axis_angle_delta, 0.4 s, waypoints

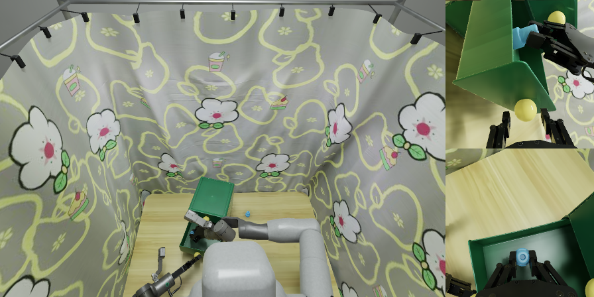R 377 168 157, 30 60 -75, 89 -45 0, 18. L 272 145 116, 62 -76 -21, -9 -33 94, 45. Camera -81 47 1257, 68 -3 -73, -3 -100 1

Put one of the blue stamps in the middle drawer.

right position: 0.3 0.5 -2.0; rotation: 0.25 0.96 -0.13 0.2; gripper: 0.0
left position: 0.0 0.0 0.0; gripper: 4.6
